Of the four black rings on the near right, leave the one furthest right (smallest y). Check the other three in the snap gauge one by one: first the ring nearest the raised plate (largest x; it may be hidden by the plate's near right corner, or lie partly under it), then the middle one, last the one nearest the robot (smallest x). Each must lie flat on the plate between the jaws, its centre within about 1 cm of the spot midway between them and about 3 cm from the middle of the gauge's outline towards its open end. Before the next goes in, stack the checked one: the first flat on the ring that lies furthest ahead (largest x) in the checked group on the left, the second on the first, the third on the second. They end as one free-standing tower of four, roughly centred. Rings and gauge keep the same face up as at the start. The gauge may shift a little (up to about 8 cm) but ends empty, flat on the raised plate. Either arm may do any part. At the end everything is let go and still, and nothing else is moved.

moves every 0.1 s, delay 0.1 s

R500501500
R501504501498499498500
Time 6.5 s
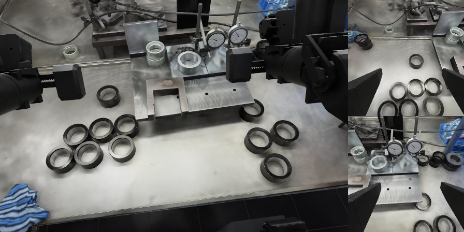C557 R552587340489563577599500514085 L436590330493565576599497512086

R502507503497496495500
R503509505496494493500
R504513506494493492500
R504516506493491491500
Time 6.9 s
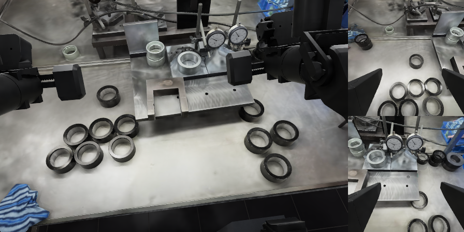C557 R554590342490567574598494519085 L436590330493565576599497512086

R506520507492489489500
R506522507491487488500
R507524507490486488500
R509525507489485488500
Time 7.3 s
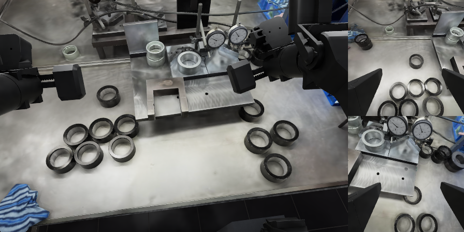C557 R556597345489577563592483536085 L436590330493565576599497512086

R509527507489483489500
R509528505488481490500
R510529504488480491500
R511529503488479493500
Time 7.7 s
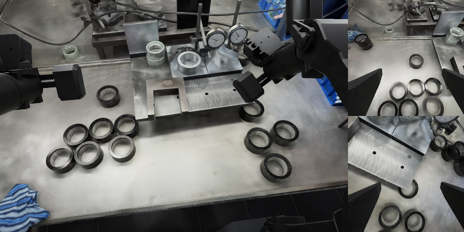C557 R560608348487588546577479561085 L436590330493565576599497512086

R511529502489478494500
R510528501490478496500
R510528500490478497500
R510528499491478499500
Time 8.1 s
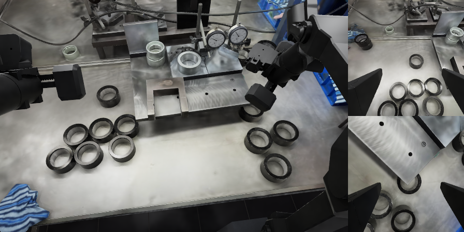C557 R565619350482594527553486584085 L436590330493565576599497512086

R510527498492479501500
R510525498493479503500
R509523497494480504500
R508521497495482504500
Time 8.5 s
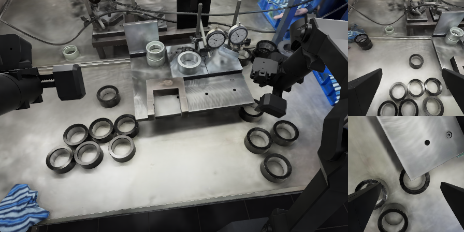C557 R569630350474596510526497596085 L436590330493565576599497512086

R507519496496483505500
R507518496496485505500
R506515496497487506500
R505513496498489505500
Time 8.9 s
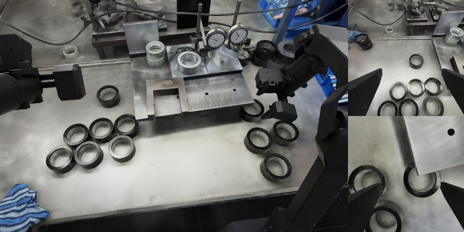C557 R572638349466594497504504600085 L436590330493565576599497512086

R504511497499490505500
R503509498500492504500
R502506498500495503500
R502503499500497502500
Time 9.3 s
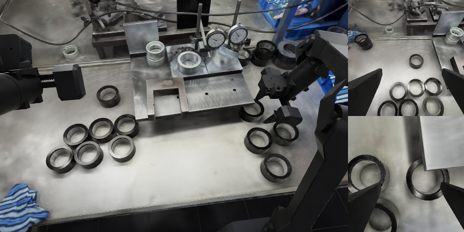C557 R573642349460591492491505599085 L436590330493565576599497512086

hold
hold
hold
hold
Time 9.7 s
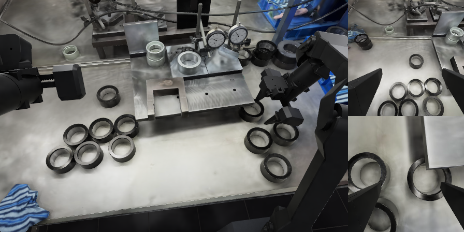C557 R573643349459591491489505599085 L436590330493565576599497512086

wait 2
R497504500500500500460
R495509500500500500460
R494512499499500500462
R494512501500500500484
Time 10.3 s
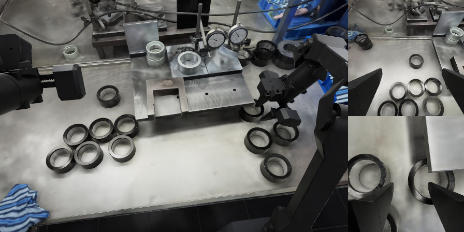C557 R572645348459591490489506599039 L436590330493565576599497512086

R495512500
R495511499
R495511499500500500494
R495511499
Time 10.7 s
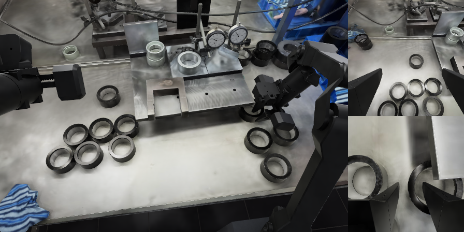C557 R570650348459591490489506599031 L436590330493565576599497512086

R497507500500500500471
R499503500499500500475
R500500501500500500487
R500500499500501500491
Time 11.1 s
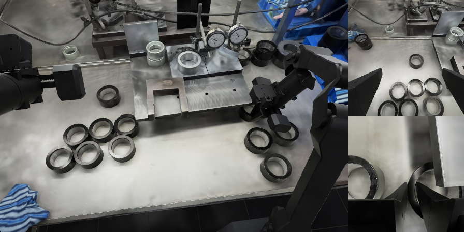C557 R569652348459591491489505599010 L436590330493565576599497512086

R500500499500500500491
R500501499500500500491
R504498500
R509497499
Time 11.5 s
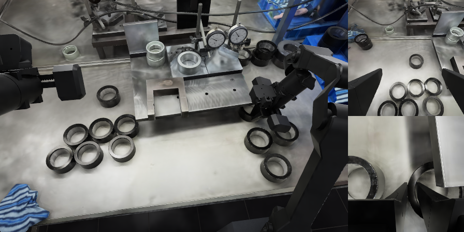C557 R569652348459591491489505599010 L436590330493565576599497512086

R512495499
R512495499
R512495499
R512494500
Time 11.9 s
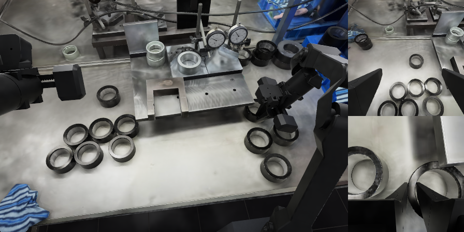C557 R573651348459591490490506599010 L436590330493565576599497512086

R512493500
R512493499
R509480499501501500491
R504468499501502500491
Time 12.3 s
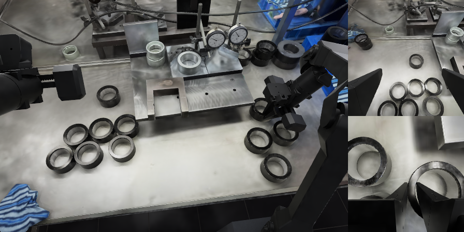C557 R578648347459591490490506599010 L436590330493565576599497512086

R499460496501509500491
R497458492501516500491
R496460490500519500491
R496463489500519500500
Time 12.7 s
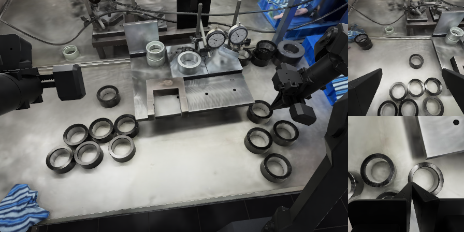C557 R578633345458591497504505600000 L436590330493565576599497512086

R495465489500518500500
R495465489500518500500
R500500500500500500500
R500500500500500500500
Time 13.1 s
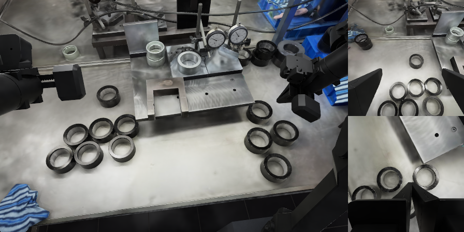C557 R577620340459591505526506596000 L436590330493565576599497512086

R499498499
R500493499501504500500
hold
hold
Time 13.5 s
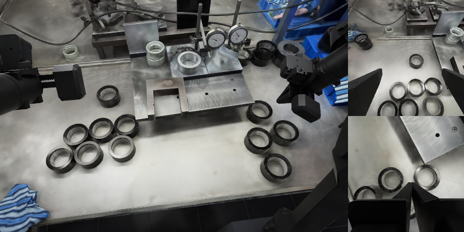C557 R577620340459591505526506596000 L436590330493565576599497512086

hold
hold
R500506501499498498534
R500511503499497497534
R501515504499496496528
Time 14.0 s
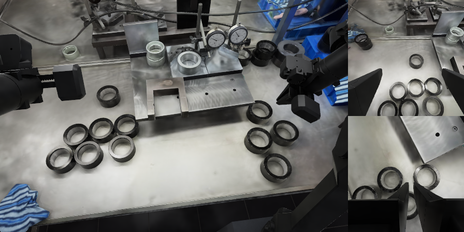C557 R577621341460592505525506597017 L436590330493565576599497512086

R502513504500496497506
R502513504500497497500
R501514504500497497500
R501514504499496497500
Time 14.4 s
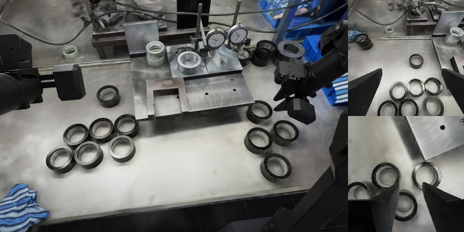C557 R577627342464593502521506598032 L436590330493565576599497512086

R501513504499496497500
R502512504500497497500
R501510503500497497500
R501509503500498498500
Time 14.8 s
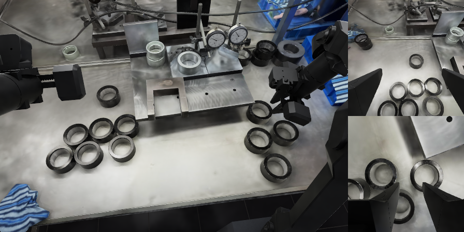C557 R578632344467595500516506599032 L436590330493565576599497512086

R500508502500498498500
R501508502499498498500
R501507502
R501506503500498498500
